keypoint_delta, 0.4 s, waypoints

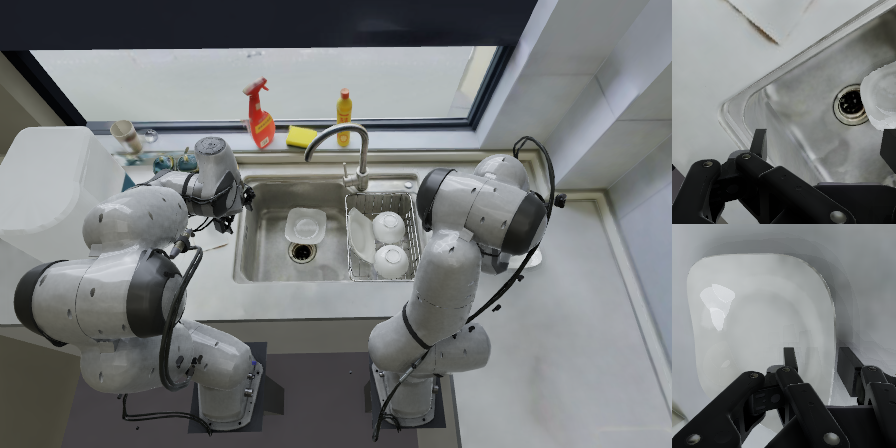R 528 1175 520, 56 83 4, -82 56 -8, 40. L -284 1041 548, -1 100 -3, 53 3 85, 89. Camera 1421, 1 89 46, 100 -1 0

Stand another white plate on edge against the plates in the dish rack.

R501500500503499504496503502 L439493501482497511523502500
